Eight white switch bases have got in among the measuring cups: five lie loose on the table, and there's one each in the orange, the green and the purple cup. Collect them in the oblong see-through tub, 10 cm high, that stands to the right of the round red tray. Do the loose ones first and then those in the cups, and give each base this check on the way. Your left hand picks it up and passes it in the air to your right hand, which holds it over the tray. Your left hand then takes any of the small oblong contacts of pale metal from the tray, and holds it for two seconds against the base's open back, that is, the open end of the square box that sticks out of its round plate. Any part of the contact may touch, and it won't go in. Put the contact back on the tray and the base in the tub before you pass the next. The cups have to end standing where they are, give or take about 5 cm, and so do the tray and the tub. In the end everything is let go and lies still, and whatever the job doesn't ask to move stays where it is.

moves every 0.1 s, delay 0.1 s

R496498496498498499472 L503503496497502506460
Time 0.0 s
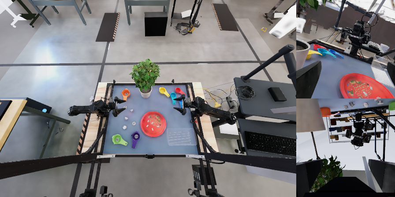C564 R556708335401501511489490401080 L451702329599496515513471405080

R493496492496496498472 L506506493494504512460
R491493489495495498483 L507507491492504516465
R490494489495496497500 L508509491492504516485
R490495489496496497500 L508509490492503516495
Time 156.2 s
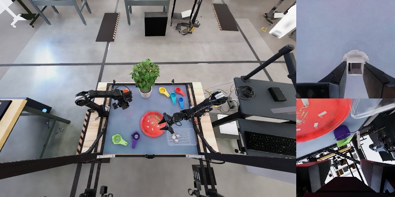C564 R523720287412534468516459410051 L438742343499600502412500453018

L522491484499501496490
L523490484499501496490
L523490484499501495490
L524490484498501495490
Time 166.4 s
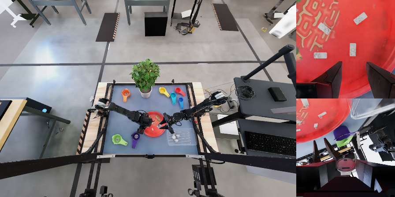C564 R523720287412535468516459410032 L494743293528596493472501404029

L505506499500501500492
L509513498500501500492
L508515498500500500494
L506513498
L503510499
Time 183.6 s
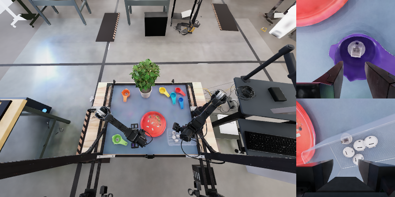C564 R564727276471595488588521458043 L472736270498600510507510401026

R486498505493511507509 L496500496501497502500
R488498504494509505505 L497500497501498502500
R488499503494509505500 L498500498
R487499503493511506500 L498501499501499501500
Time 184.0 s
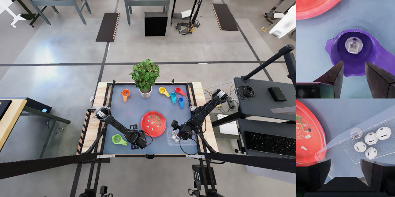C564 R559726278462591484580524445051 L470736269495599511509511401026

R489499504494509505500 L498501498
R488498504493509505500
R487498504492510506500
R489499503493509505500
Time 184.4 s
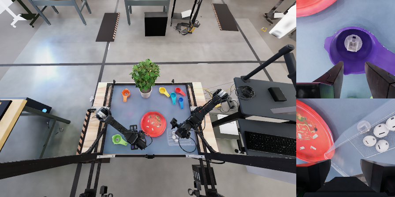C564 R553725279452585481569524431051 L470736268495599511510511401026

R489499503492509504500
R487498504491510505500
R488499504492508505500
R488498504492508505500
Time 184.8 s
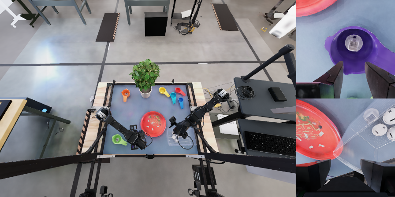C564 R548725280443579478557519420051 L470736268495599511510512401026

R487498504490509505500
R489498503491508504500
R489498503491507504500
R488498503490508504500
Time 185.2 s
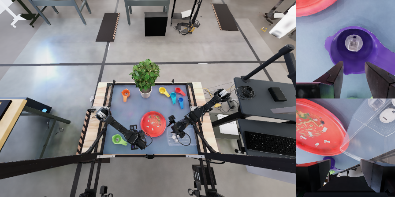C564 R544724281436573476548513413051 L470736268495599511510512401026

R489499503491507504500
R489498503492506504500
R489499503492506503500
R490499503492506503500
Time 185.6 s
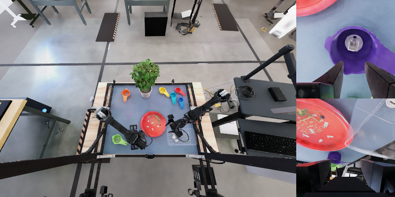C564 R539723283429565474538504408051 L470736268495599511510512401026

R493499502494504502500
R494500502495503502500
R493500502494503502500
R493500502494504502500
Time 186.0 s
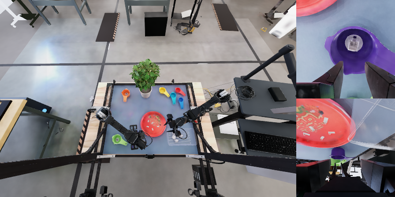C564 R536722283425560472533497405051 L470736268495599511510512401026

R493499502495503502500
R494499502495503501500
R495501502496502501500
R496501501497502501500
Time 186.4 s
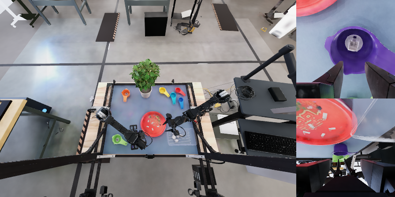C564 R533722284422556472528491404051 L470736268495599511510512401026

R496500501497502501500
R496500501496502501500
R496501501496502501500
R496500501496502501500
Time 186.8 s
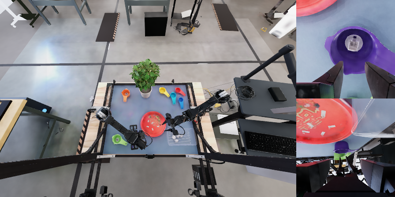C564 R532721285421554471526487404051 L470736268495599511510512401026

R495500501496502501500
R496501501497501501500
R496500501497501501500
R495500502496502501500
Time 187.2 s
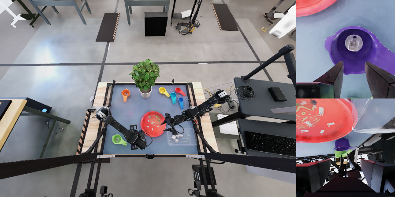C564 R529721285419550470524483404051 L470736268495599511510512401026

R496500501496502500500
R499502501
hold
hold
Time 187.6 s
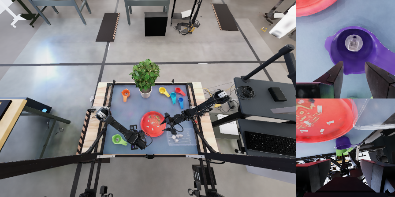C564 R528721285418549470522479405051 L470736268495599511510512401026

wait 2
R498500500498501501500
R495499501496502502500
R495499501494502502500
R495499502494503502500
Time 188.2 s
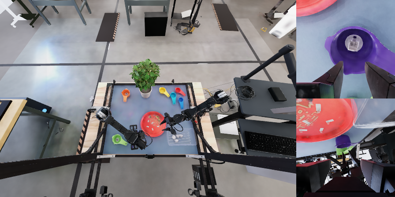C564 R527721286416546470521475405051 L470736268495599511510512401026

R496500501494503502500
R496500501495502501500
R496501502494502501500
R495499502493502502500
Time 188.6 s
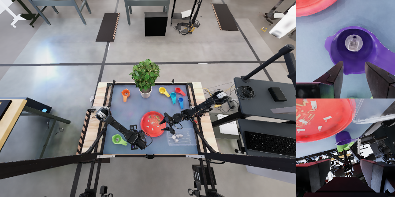C564 R525720286415542470518469407051 L470736268495599511510512401026

R496499501492503503500
R495499501493503503500
R496500501493502502500
R497500501496501501500
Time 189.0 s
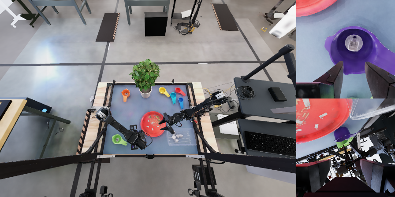C564 R523720287412535469515459410051 L470736268495599511510512401026

hold
hold
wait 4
L502508502497504499500
L504517502494508498500
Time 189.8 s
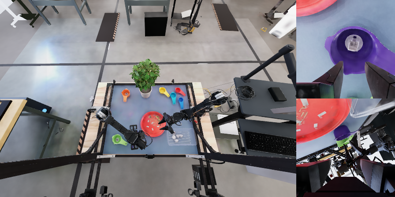C564 R523720287412534469515458411051 L470737269495599511509511401026

L504522502494510498500
L503523501495508497500
L501521500498504498500
L500518500
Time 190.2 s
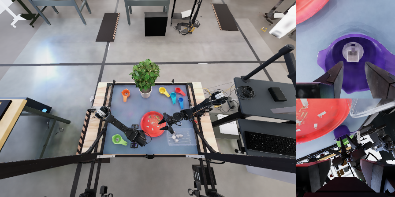C564 R523720287412534468515458411051 L472746269500600503498503400026

L501513500
L500511501
L501509500
L500508500
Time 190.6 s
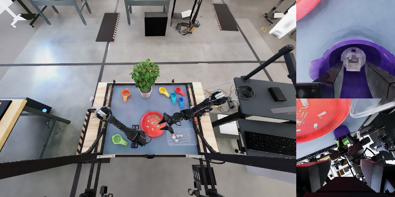C564 R523720287412535468515458411051 L471750269499600504498504400026

L500506500
L500505500
L499503501500500500474
L500501500500500500474
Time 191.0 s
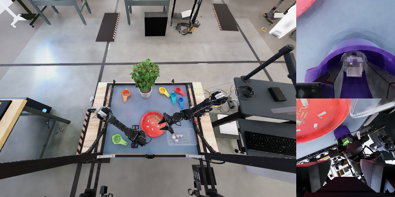C564 R523720287412535468515458411051 L471753269499600504498504400017

L500500500500500500484
L500499500500500500484
L500500500500501500484
L500489500
L499478500
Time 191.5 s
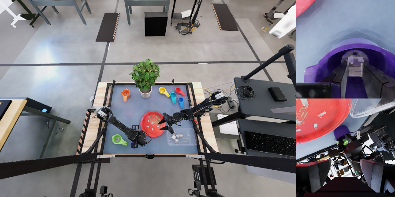C564 R523720287412535469515458411051 L471752269499600503498503400017

L499463499
L499456499
L499471499
L499491499
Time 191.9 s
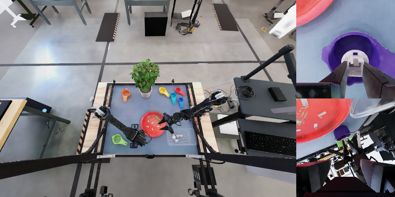C564 R523720287412535469515458411051 L471737269499600504498504400017

hold
hold
hold
L508495504499507496490
L516491508499513492490
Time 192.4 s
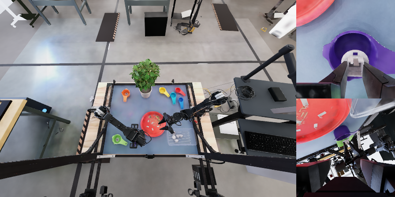C564 R523720287412535469515458411051 L471738269500600503496503400017

L522488510499517490490
L523487510499517490490
L523486510500518489490
L524486511501517489490
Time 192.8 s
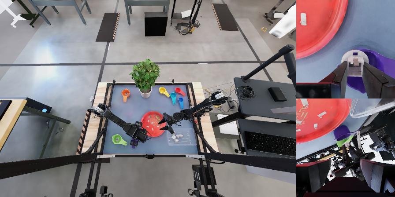C564 R523720287412535469515458411051 L481733273514599499472503404017

L524486511501516489490
L523487510502516489490
L523486510502516488490
L523486510503517488490
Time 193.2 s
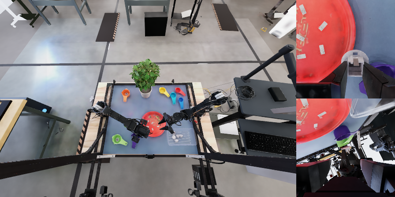C564 R523720287412535469515458411051 L490728278528596496452510413017

L523486510504516488490
L523487510504516489490
L523486510505515488490
L523486511505515488490
